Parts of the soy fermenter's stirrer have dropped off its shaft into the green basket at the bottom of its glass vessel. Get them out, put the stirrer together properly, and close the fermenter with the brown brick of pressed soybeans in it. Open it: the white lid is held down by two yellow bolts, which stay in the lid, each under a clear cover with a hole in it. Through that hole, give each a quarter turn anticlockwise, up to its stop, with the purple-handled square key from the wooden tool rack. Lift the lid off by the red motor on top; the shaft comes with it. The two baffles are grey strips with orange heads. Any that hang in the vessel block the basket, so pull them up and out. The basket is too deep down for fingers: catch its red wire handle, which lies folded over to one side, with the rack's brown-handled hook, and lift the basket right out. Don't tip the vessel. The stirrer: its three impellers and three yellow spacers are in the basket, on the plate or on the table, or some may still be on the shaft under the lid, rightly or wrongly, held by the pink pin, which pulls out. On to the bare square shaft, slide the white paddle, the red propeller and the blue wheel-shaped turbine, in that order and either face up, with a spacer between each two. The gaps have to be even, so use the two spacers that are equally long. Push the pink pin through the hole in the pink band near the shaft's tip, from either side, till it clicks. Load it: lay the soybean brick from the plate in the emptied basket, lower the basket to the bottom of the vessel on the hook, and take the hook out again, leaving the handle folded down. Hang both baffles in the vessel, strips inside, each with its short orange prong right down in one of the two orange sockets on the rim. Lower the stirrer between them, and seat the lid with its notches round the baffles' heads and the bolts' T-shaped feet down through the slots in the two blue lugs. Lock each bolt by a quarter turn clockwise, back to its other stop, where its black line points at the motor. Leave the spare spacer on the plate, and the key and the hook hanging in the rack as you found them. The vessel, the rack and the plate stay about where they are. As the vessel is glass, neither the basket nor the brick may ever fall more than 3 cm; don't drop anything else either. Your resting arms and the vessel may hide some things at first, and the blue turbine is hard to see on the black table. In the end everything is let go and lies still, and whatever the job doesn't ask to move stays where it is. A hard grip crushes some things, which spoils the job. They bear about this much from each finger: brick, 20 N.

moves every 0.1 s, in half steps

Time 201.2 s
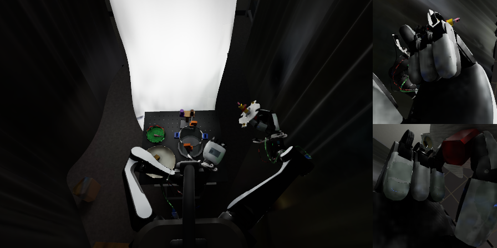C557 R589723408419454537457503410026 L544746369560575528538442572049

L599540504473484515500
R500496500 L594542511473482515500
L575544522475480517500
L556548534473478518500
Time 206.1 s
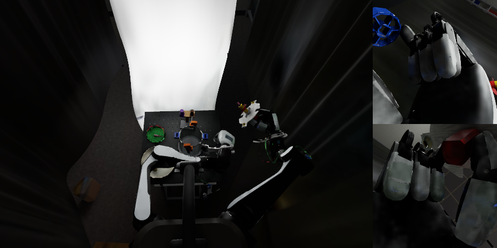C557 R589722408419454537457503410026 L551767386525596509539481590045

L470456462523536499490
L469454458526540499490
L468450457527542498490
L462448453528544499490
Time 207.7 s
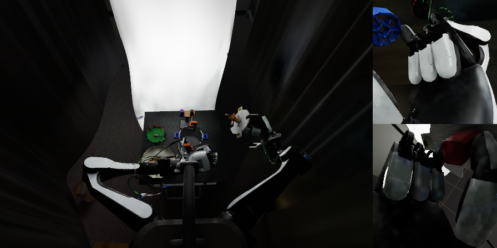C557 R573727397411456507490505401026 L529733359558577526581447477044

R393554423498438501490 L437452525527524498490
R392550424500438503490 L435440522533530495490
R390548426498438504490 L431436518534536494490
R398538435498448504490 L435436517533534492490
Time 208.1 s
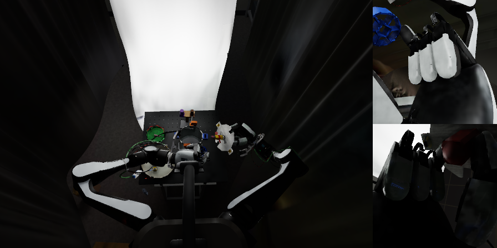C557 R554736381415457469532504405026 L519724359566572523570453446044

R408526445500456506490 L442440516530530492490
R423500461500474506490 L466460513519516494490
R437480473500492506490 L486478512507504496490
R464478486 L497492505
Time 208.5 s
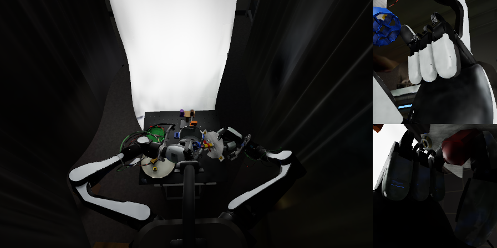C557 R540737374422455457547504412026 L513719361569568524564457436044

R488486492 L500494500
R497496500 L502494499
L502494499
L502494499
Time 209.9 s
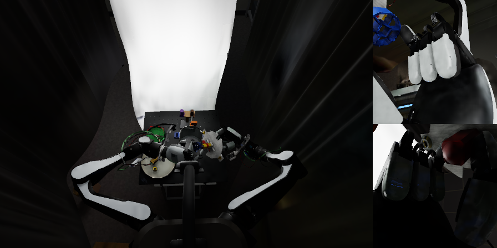C557 R539735373422454457546504411026 L514719361572566522561456434044

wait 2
L503502503498502501490
L504504505497502503490
L509508508
L514510507
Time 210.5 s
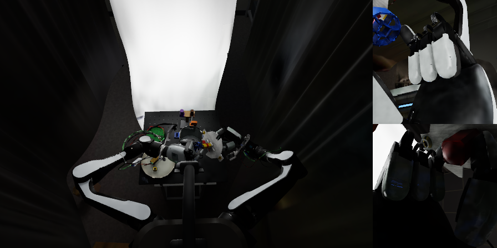C557 R539735373422454457546504411026 L515720362572567521560456434044

L523516512
L532520515
L525516510
L513508502
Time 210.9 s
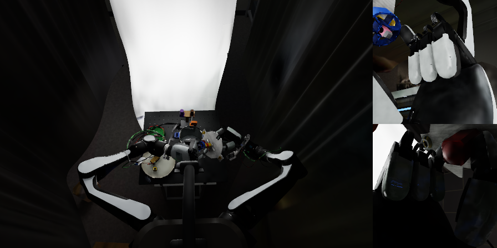C557 R539735373422454457546504411026 L519723364571567521561456434044

L504502499
hold
hold
L500500500500500500521
L500500500500500500521
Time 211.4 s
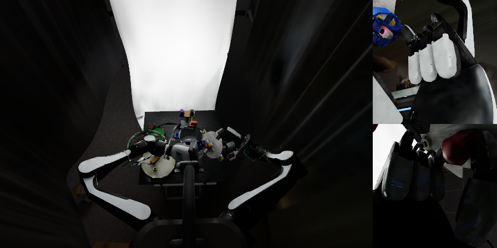C557 R539735373422454457546504411026 L519723364571567521560456434046

L500500500500500500516
L500500500500500500510
L500500500500500500507
L500500500500500500506
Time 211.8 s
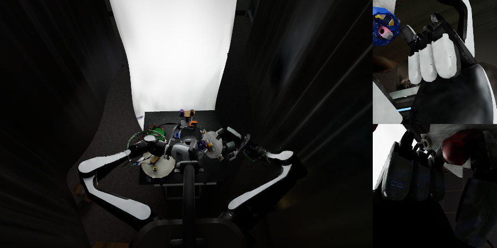C557 R539735373422454457546504411026 L519723364571567521560456434053

L500500500500500500505
L500500500500500500505
L482488492
L464476483
L452468481
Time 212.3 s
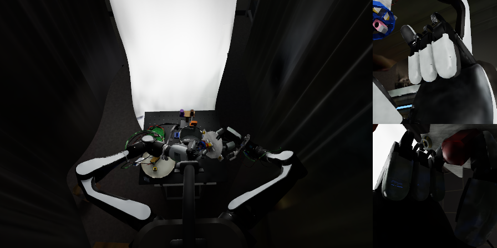C557 R539735373422454457546504411026 L516721362572567519560455434054

L446464481
L462478490
L480490499
L493498501
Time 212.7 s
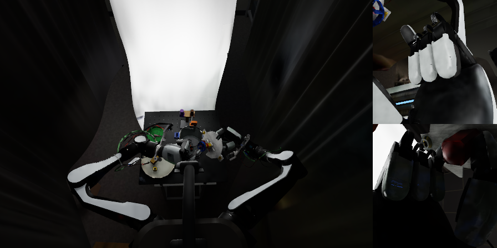C557 R539735373422454457546504411026 L510717360571567521561456434054

hold
hold
hold
hold
L479510513487484501475
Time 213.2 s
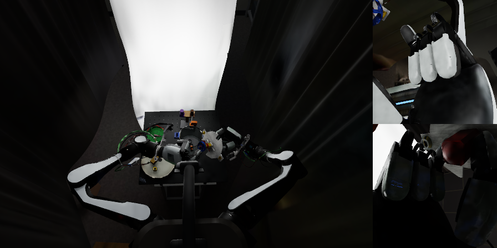C557 R539735373422454457546504411026 L510717360572567521561454435052

L458522525476468500475
L428540539464450505484
L410550543456442507495
L403556547454436508500
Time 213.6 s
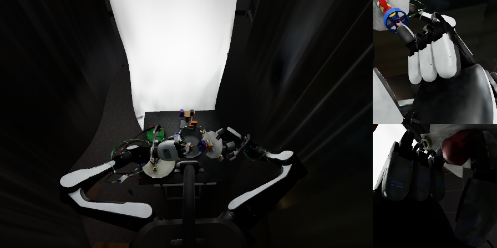C557 R539735373422454457546504411026 L498722368565572525576441473035

L404560548454436511500
L411568550453438509500
L415570555454438508500
L424582558453440507500
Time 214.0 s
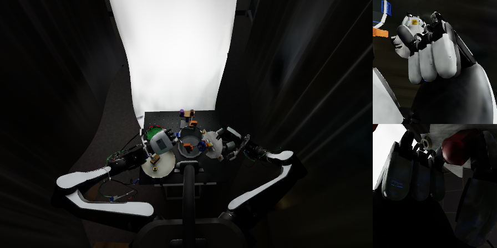C557 R539735373422454457546504411026 L481735381551582526577443529035

L433588563453440507500
L446590563454444505500
L460590558457452503500
L468580557462456499500
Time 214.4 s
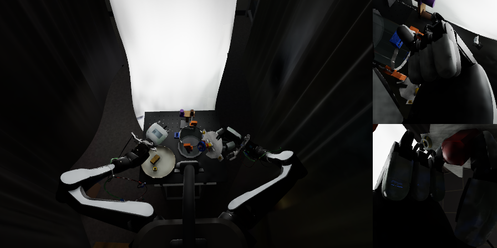C557 R539735373422454457546504411026 L466751393538590519556461573035

L475576556465460499500
L479570555466462498500
L483568557466462498500
L483564560469464498500
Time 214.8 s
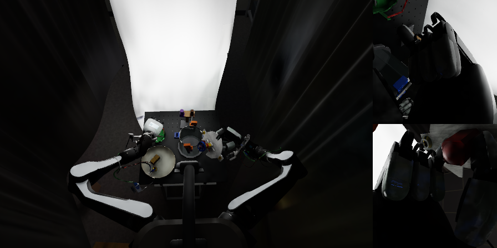C557 R539735373422454457546504411026 L457766404533594507529483594035

L484562561472464498500
L486556557475466498500
L488550553479470497500
L500528534489484499500
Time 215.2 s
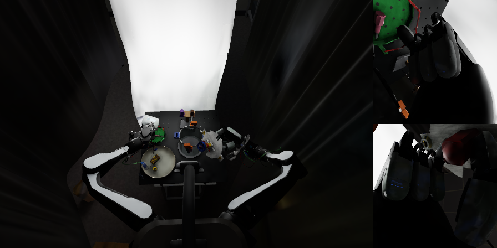C557 R539735373422454457546504411026 L451776413533594498506500600035

L507510518
L511502506
L506502500
hold
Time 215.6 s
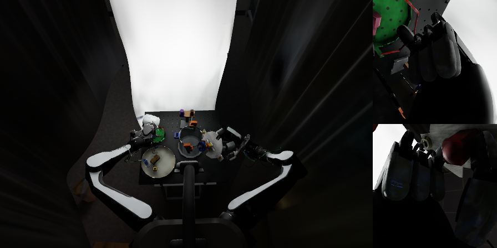C557 R539735373422454457546504411026 L452776414533594498506500600035

hold
hold
L507516505503500500483
L515532511503502500483
L515544505500502503489
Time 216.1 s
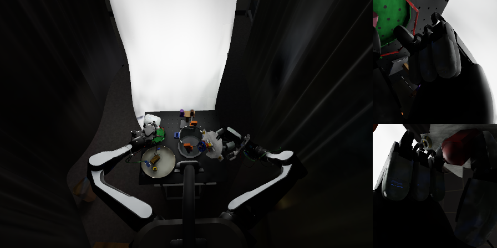C557 R539735373422454457546504411026 L454779416534594500506498600021

L513546502
L508542501
L503540497
L500526497
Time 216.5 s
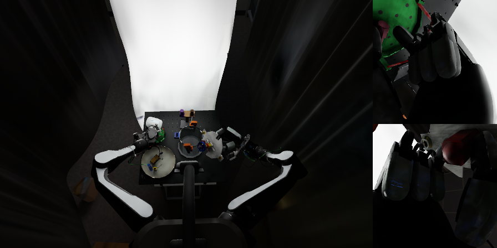C557 R539735373422454457546504411026 L455785416534594500506498600019

L500512497
hold
hold
hold
L500504500500502500483
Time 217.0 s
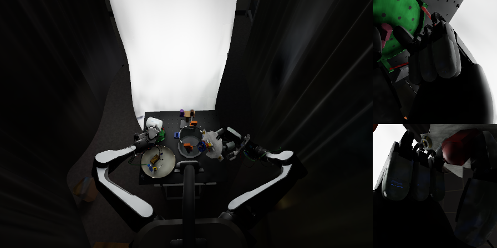C557 R539735373422454457546504411026 L455787416533594499506498600015

L500504500500502500483
L499504498500500500494
L499502498500500500494
L499502498500500500494
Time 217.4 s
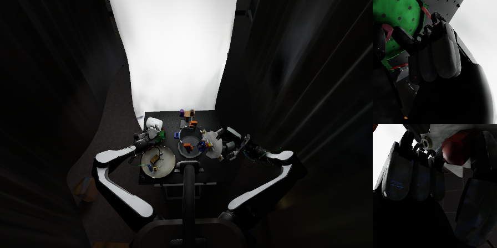C557 R539735373422454457546504411026 L455787416533594500507498600011

hold
L499474498
L499446498
L509424489508506493494
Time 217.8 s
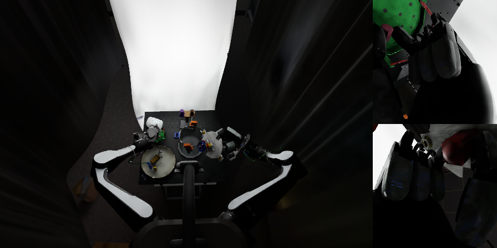C557 R539735373422454457546504411026 L456783415533594498508499600011

L513410481518512487494
L514416458524520482494
L512426444528524481494
L508434432530526482494
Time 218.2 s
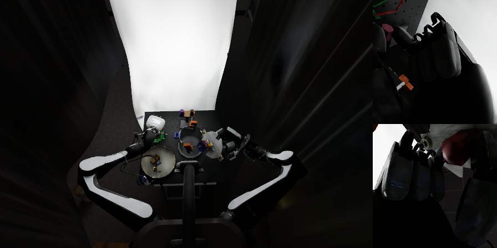C557 R539735373422454457546504411026 L463768410545589508521481596011

L505438429528524484494
L508432430532526482494
L515426432537528479494
L533416437542532475494
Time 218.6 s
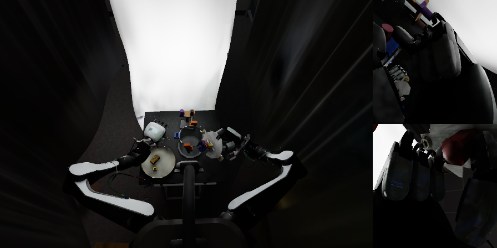C557 R539735373422454457546504411026 L471753394564575515537452580011

L549408444546536471494
L569404461549540468494
L584406475548542467494
L598410484546542465494
